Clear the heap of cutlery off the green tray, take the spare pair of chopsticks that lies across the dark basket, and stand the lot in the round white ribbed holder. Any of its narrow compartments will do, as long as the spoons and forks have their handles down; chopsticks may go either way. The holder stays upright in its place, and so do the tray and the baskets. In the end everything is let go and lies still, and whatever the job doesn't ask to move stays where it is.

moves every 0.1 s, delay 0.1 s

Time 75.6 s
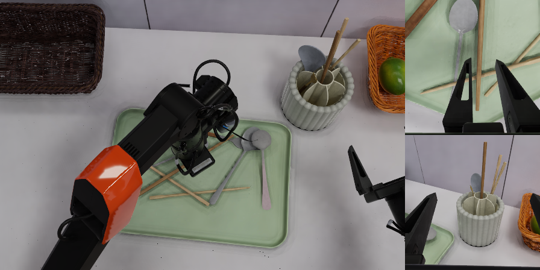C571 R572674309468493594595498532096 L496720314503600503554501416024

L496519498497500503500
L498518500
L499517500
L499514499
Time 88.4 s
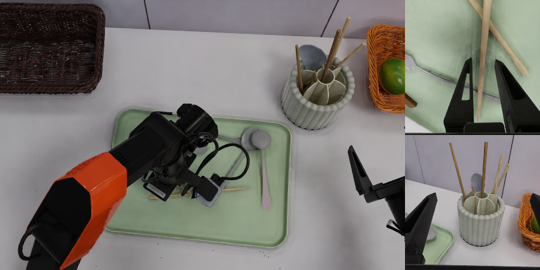C571 R572674309468493594595498532097 L486730304500600500444499417023

L500507500500500500478
L500503500500500500478
L498503498499500501491
L497503497
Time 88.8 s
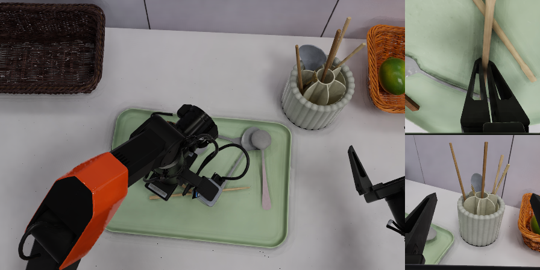C571 R572674309468493594595498532097 L487731305501600501444502417005

L498503497
L498503497
L498503498
L498503498
L498503498
L498503498
L499502498
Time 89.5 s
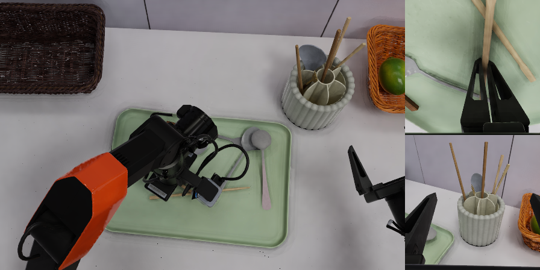C571 R572674309468493594595498532097 L487731305501600501444502417005

L499502498
L499502498
L499502498
L499502499
L499502499
L499502499
L499502499
L499502499
L499487499
L499471499
L509449507505499496497
L517433514510497492497
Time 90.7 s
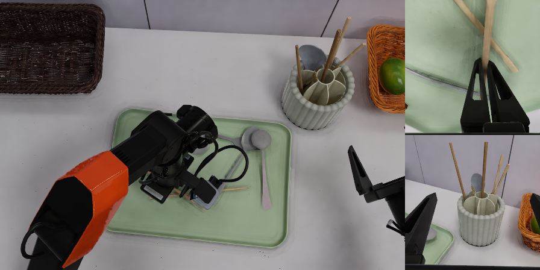C571 R572674309468493594595498532097 L485727303496600496444494417005

L533432521517490485497
L546439526523484480497
L552448526523482476497
L553451525522482473497
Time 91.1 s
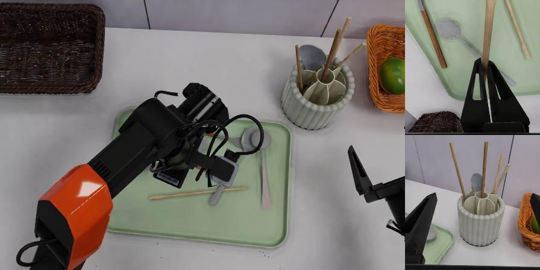C571 R572674309468493594595498532097 L496706310513598515462519409005

L551451524520482471497
L550449522518482469497
L548449521515483467497
L546449520513484467497
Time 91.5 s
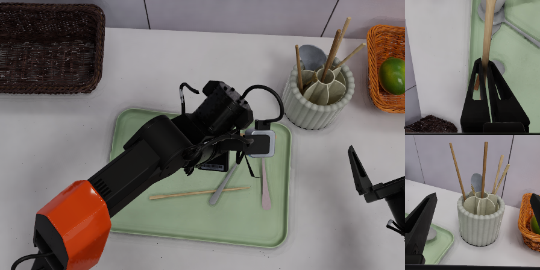C571 R572674309468493594595498532097 L516693319538582542502545411005

L544450519511485466497
L545451519510486464497
L544453518507487464497
L543453518506489464497
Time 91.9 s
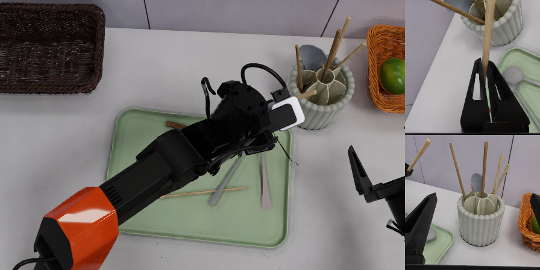C571 R572674309468493594595498532097 L534678327558555560543542420005

L543460520506491464497
L541465521506492463497
L536475522506494466497
L531482522507495470497
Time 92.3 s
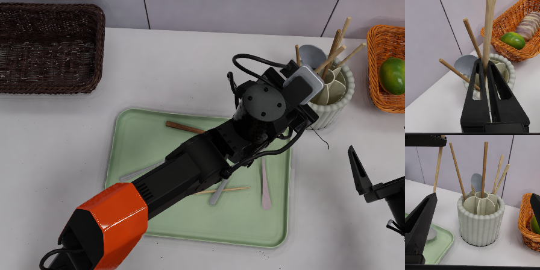C571 R572674309468493594595498532097 L549665336568521571569516429005

L522489517506496478497
L516493511505498484497
L508491504503500491497
L502488500502500495497
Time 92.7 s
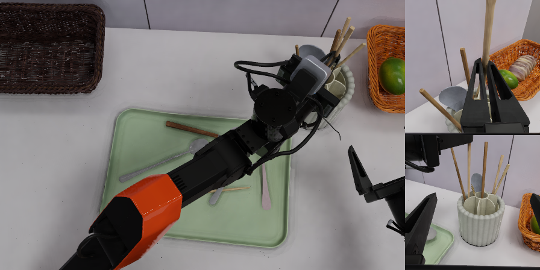C571 R572674309468493594595498532097 L558665342567501574574501433005

L499482497503500496497
L498478497503500495497
L497478497503500495497
L497478496503500496497
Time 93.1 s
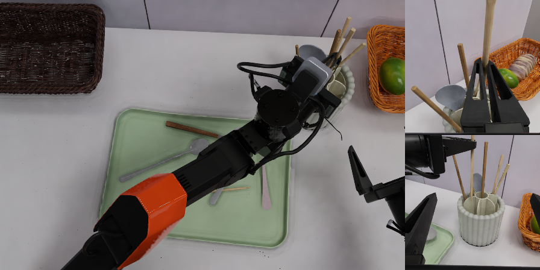C571 R572674309468493594595498532097 L558667343567501574574500433005

L498483497502500497497
L499488497502500497497
L499494498
hold
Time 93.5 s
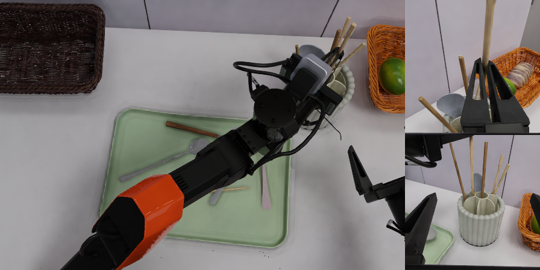C571 R572674309468493594595498532097 L558662342567497574574499433005

hold
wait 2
L501509501499500501497
L502517501499500502497
L503523503498500503497
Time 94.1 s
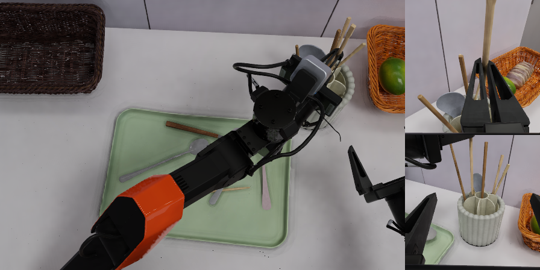C571 R572674309468493594595498532097 L558663342567497574574499433005

L504525504496500504497
L504528505495500504497
L504533506495500504497
L504536506495500504497
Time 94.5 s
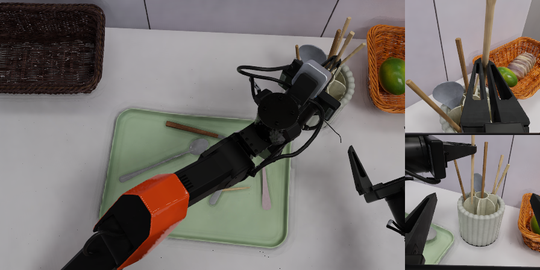C571 R572674309468493594595498532097 L559670343567503574574499433005

L504537506495500505497
L503535505495500505497
L502531505495500504497
L500528505496500503497
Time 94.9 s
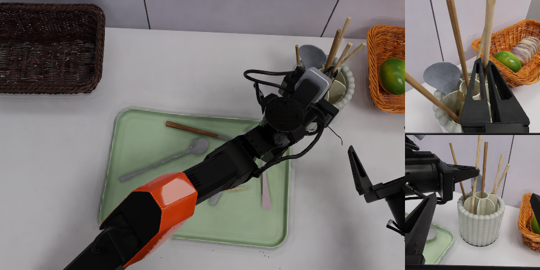C571 R572674309468493594595498532097 L561681343567510574574499433005

L500525505497500502497
L500517504
L499509503
L499504503
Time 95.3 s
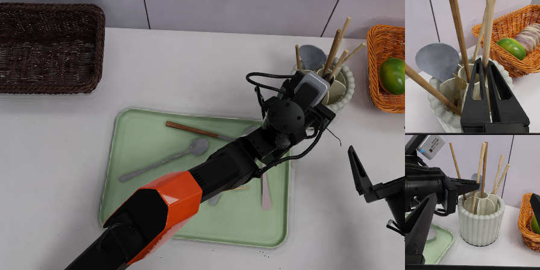C571 R572674309468493594595498532097 L561689344566515574574499433005

L499502503
L499501503
L499501503
L499502502
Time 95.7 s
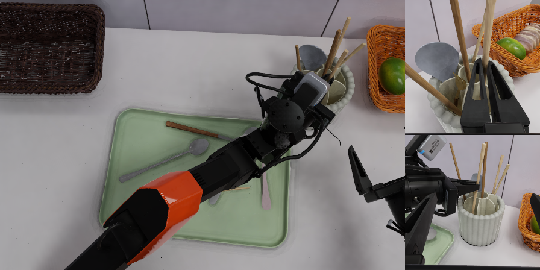C571 R572674309468493594595498532097 L561689344566515573574499433005

L499502501
hold
hold
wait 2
L500500500500500500519
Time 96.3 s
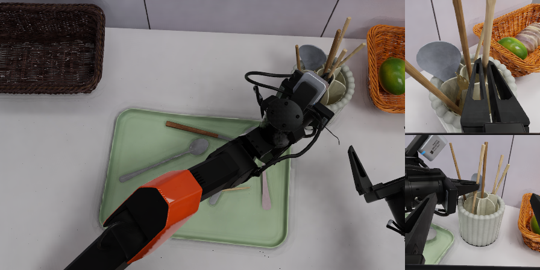C571 R572674309468493594595498532097 L561689345566515573574499433005

L500500500500500500519
L500499500500500500513
hold
hold
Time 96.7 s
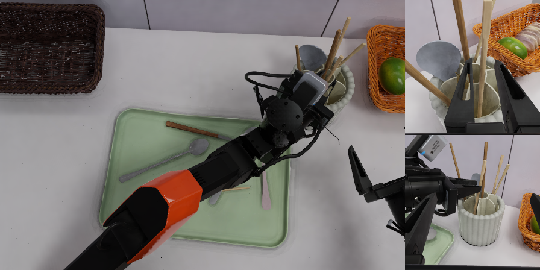C571 R572674309468493594595498532097 L561690345566515573574499433022

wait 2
L496498494
L491495489
L479485475499500502500
L468468464500501502500
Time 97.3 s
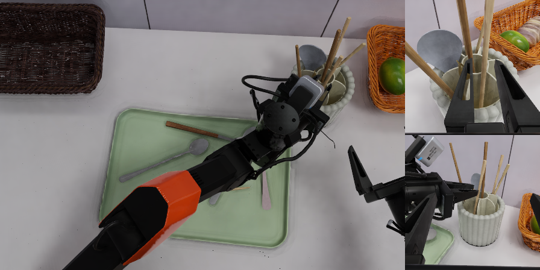C571 R572674309468493594595498532097 L558693343566518573575500433022

L456472464497503512500
L448483469494504521500
L448497478491504524500
L450507487489504525500
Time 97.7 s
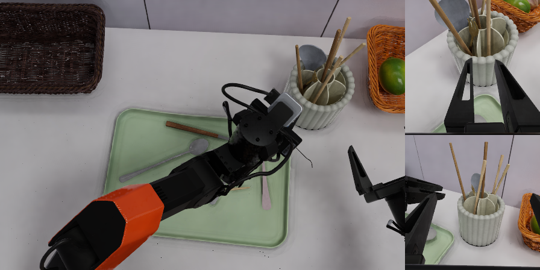C571 R572674309468493594595498532097 L542691331563538568570511429022

L454514490488504524500
L457517491487504523500
L458519491486504522500
L459521492485504522500
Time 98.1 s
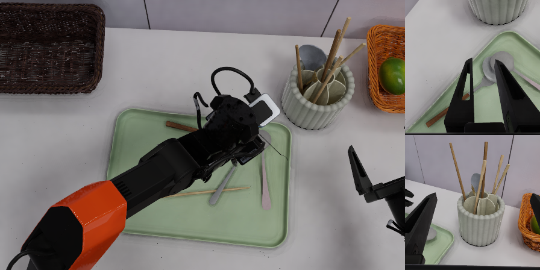C571 R572674309468493594595498532097 L524699327547569555559522422022

L458524492484504521500
L459528491482504521500
L458531491479504520500
L460532492478504519500
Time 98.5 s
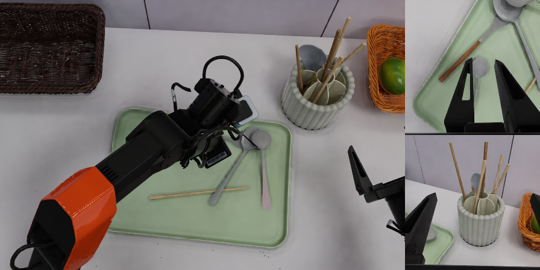C571 R572674309468493594595498532097 L507706323527590534546519414022

L463532495480502516500
L468532495481501514500
L477525496486501510500
L486519498490501506500
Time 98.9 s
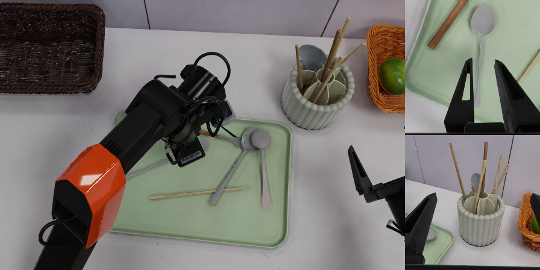C571 R572674309468493594595498532097 L493715320507599510541507409022

L494512499495501503500
L498506500
L500502500
hold
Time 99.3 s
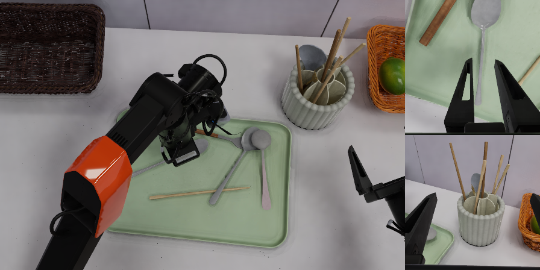C571 R572674309468493594595498532097 L490720320503600504540502408022

hold
hold
hold
L501510499498500502500
L502520499497501503500
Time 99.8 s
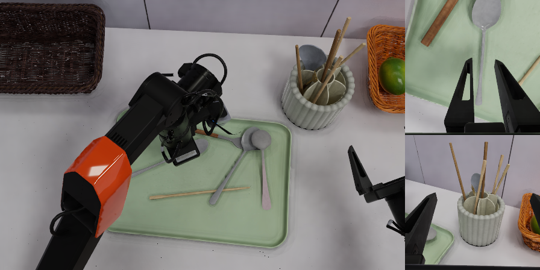C571 R572674309468493594595498532097 L490719320504600504540502408022

L502525500496501503500
L501523500497500502500
L501518500
L500515499
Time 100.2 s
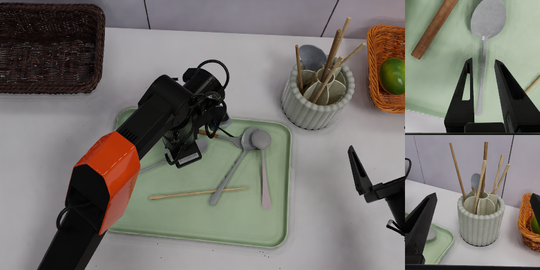C571 R572674309468493594595498532097 L491727320500600500539500408022

L500511500
L501508500
L501504500500500500478
L501503500500500500478
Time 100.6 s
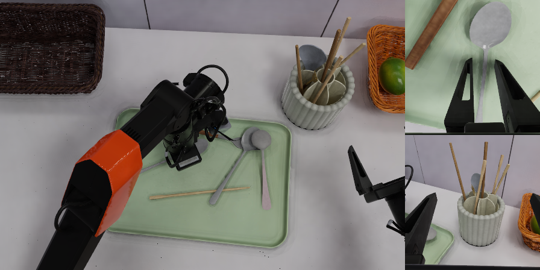C571 R572674309468493594595498532097 L490731320500600501540500408016

L501503500499500501491
L500503499
L501504500
L501503500
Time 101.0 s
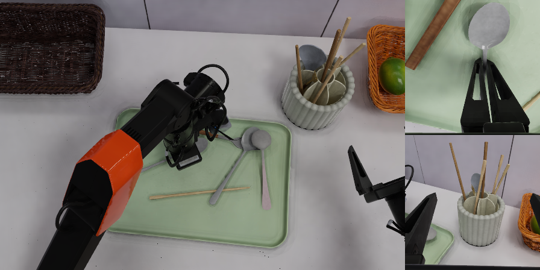C571 R572674309468493594595498532097 L491731320500600500540500408005

L500503499
L500503499
L500503499
L500503499
L500503499
L500503499
L500502499
L500502499
L500503499
L500502499
L500502499
L500502499
L500502499
L500495499
L500487499
L502468501504501497497
L503450504509500493497
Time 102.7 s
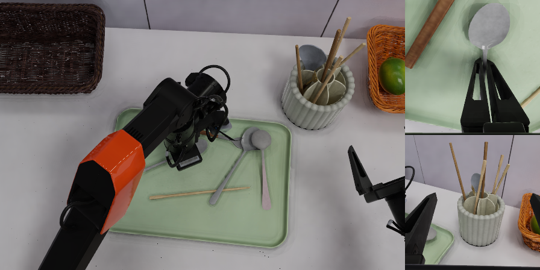C571 R572674309468493594595498532097 L490730319498600498539499408005

L514432509517499486497
L524422512523498480497
L538423514525497476497
L545427514524496474497
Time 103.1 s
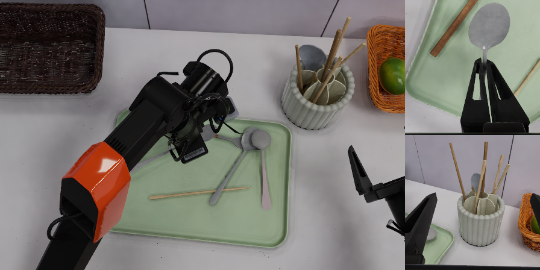C571 R572674309468493594595498532097 L497712322514598516542509409005

L549432514522496473497
L549436514520497474497
L548437514518497473497
L549438514517497472497
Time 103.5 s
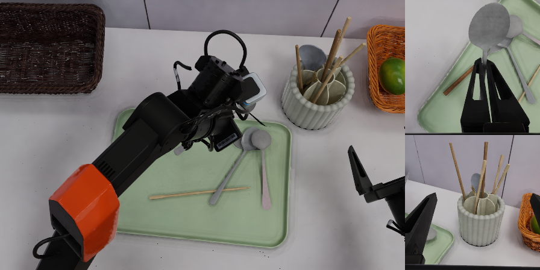C571 R572674309468493594595498532097 L518692328543581540551515415005

L544442512516498473497
L540444511515498473497
L535451510513498474497
L533452510513499474497
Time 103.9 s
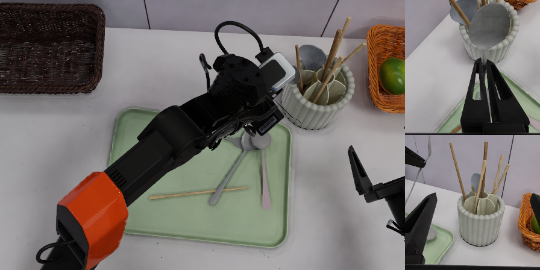C571 R572674309468493594595498532097 L537676334565552554559509420005

L530456510513500475497
L529461512513500475497
L524474514512499479497
L521484514510499482497
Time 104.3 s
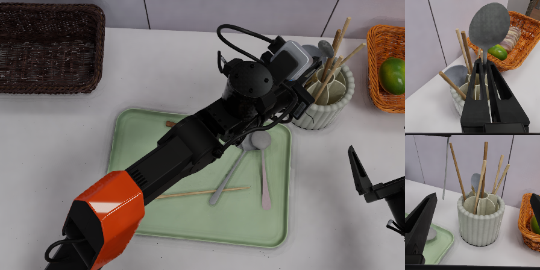C571 R572674309468493594595498532097 L550662338577518561562501421005

L515490512507500487497
L509491509506500490497
L502489505504499494497
L497487501503499497497
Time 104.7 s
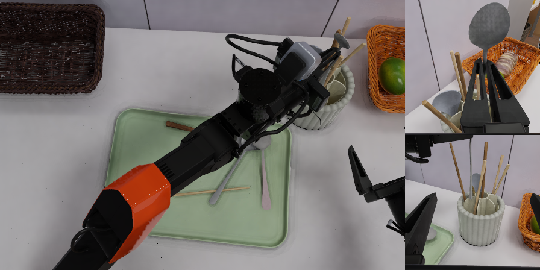C571 R572674309468493594595498532097 L558664343579503562562497421005

L495481499503500497497
L494478498503500496497
L494479499502499497497
L494480499502499497497
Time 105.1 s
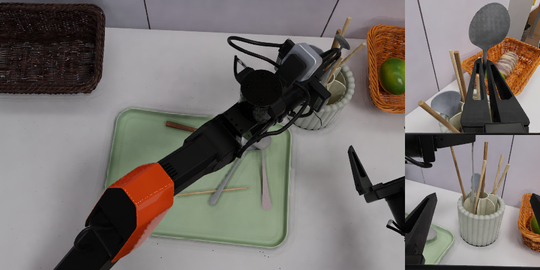C571 R572674309468493594595498532097 L558665343579503562562497421005

L495481498502500497497
L496488499
L497494500
L499498501
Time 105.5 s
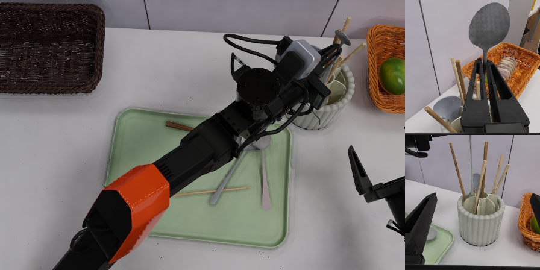C571 R572674309468493594595498532097 L557660342579500562562497421005

hold
hold
L500502500
L500502500
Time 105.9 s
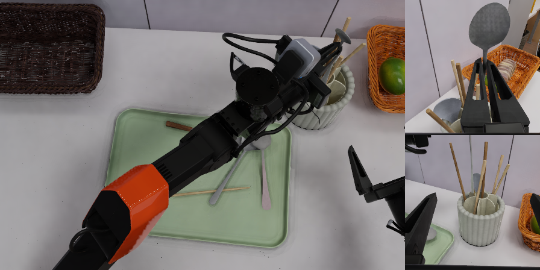C571 R572674309468493594595498532097 L557659342579499562562497421005

L501502500
hold
hold
hold
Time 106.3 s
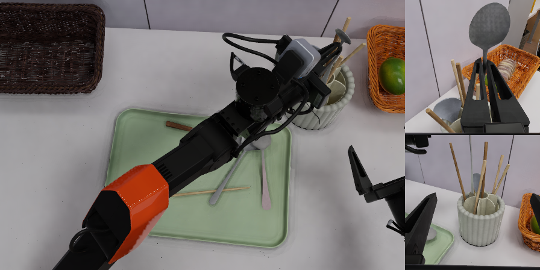C571 R572674309468493594595498532097 L557659342579499562562497421005

hold
L498505499
L496510498501500500497
L495518497501500499497
L495518497502500498497
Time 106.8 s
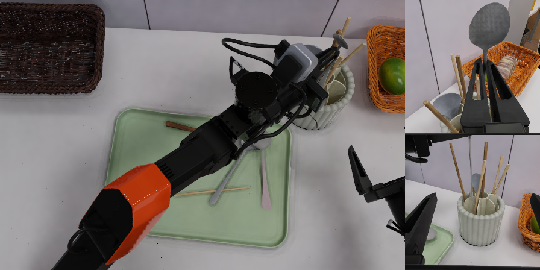C571 R572674309468493594595498532097 L556663342579499562562497421005

L496520497501500497497
L497522498
L498527499501500498497
L498530500501500497497
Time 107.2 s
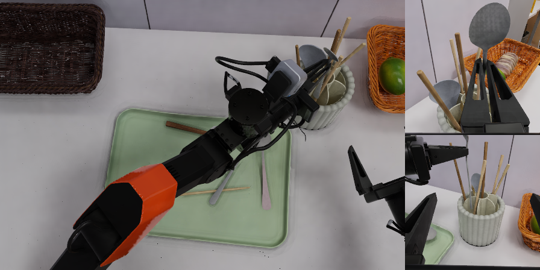C571 R572674309468493594595498532097 L555671341578495562562495421005

L499533501500500497497
L500539502499500499497
L500537502500500499497
L500534502
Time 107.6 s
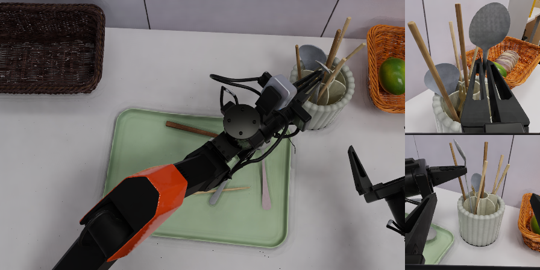C571 R572674309468493594595498532097 L555681341578490562561493421005

L500530501500500499497
L500527501
L500518501
L500510502
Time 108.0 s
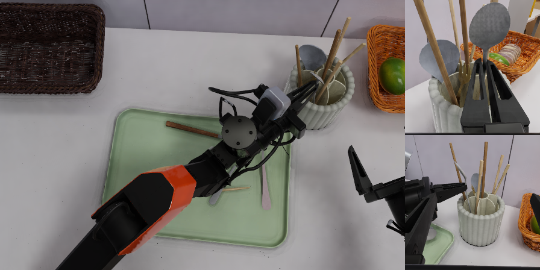C571 R572674309468493594595498532097 L555690341578488562561493421005

L500503501
hold
hold
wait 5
L500500500500500499516
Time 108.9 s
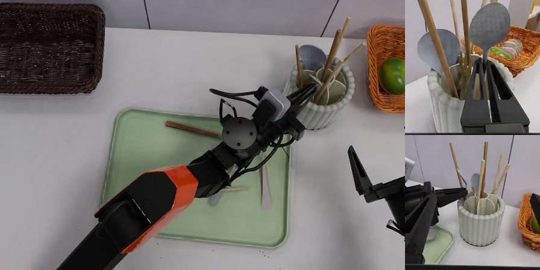C571 R572674309468493594595498532097 L555693341578490562561493421005

L500500500500500500516
L500501500500500500511
hold
hold
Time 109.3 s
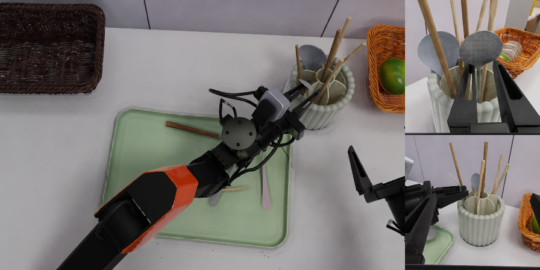C571 R572674309468493594595498532097 L555692341578488562561492421019

hold
hold
L492497493
L484493487
R495503501496499501496 L469480475500500500511
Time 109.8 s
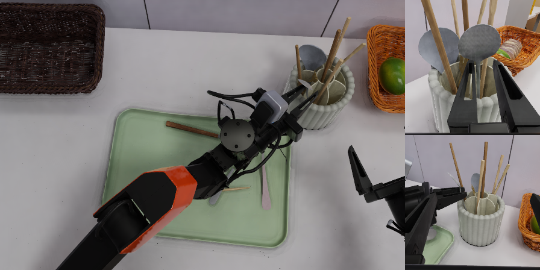C571 R572674309468493594595498532097 L553693340578490562561492421019

R491506502492498502500 L458465465501501499511
R484508502486496503486 L449462459502502499516
R480510503482495503488 L445464456503502498511
R477511503480495502482 L442472456503502499516
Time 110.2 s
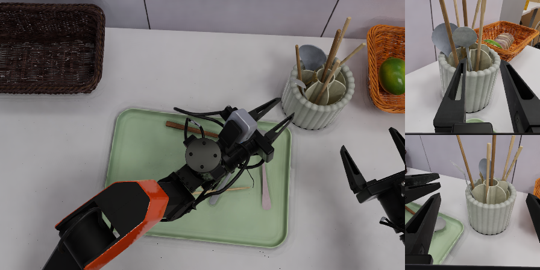C571 R568678310464508593593507535086 L538688327579492560560492420036

R476512503479496501487 L442477455503502500511
R474515503477497500480 L442478455503501500516
R472517504475497499485 L442478455503501500511
R471522506474498497481 L442478454503501499516
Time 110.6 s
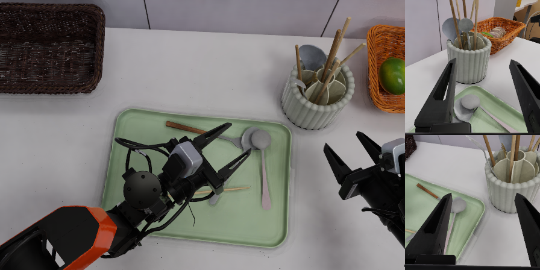C571 R559684311460534585591520535061 L516684312582493558557495418056

R471525507473499495487 L441478455503500499512
R471529506472499493484 L441479454503500500516
R471532506472500491489 L441478454503499499511
R472535506472501488488 L442477456503497498515
